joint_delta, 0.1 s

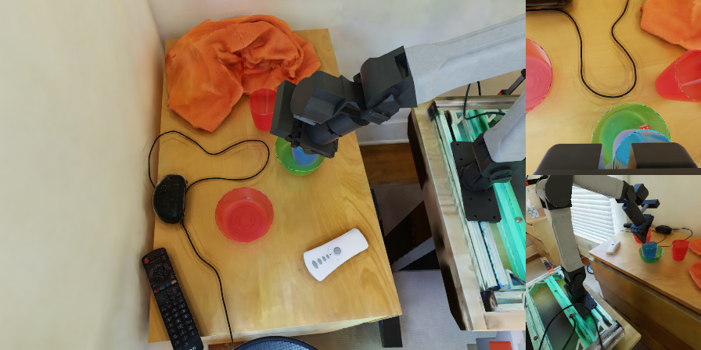R joints 4 98 72 -35 12 5, 380 -5 94, 48 -18 -86, -10 -98 15, 2. Camera 456 365 694, 3 -46 -89, -100 -6 0

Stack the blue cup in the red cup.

R499409502495499500498
